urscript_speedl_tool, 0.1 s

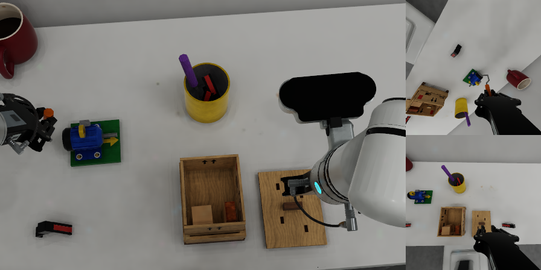R 146 668 203, 0 98 21, 100 -1 7, 25. L -231 653 304, 21 85 49, -72 -21 66, 14. Camera 795, 0 92 39, 100 0 0

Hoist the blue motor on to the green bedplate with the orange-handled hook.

speedl(in_tool([0.000, 0.000, 0.000, 0.00, 0.00, 0.00]), a=5) # right
rq_move(150) # right
speedl(in_tool([0.058, 0.015, 0.037, 0.36, -0.08, 1.61]), a=5) # left
rq_move(255) # left
